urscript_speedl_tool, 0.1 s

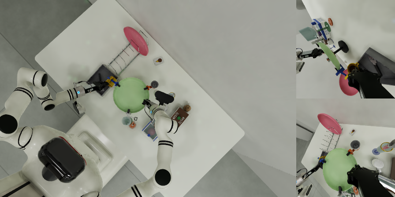R 15 1232 74, -24 90 36, 88 36 -32, 4. L -221 1290 181, 83 43 36, -55 72 41, 9. Camera 1354, 1 100 7, 100 -1 0

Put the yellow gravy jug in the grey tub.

speedl(in_tool([0.000, 0.000, 0.000, 0.00, 0.00, 0.00]), a=5) # right
rq_move(255) # right
speedl(in_tool([0.005, 0.001, 0.003, 0.00, 0.00, 0.00]), a=5) # left
rq_move(255) # left
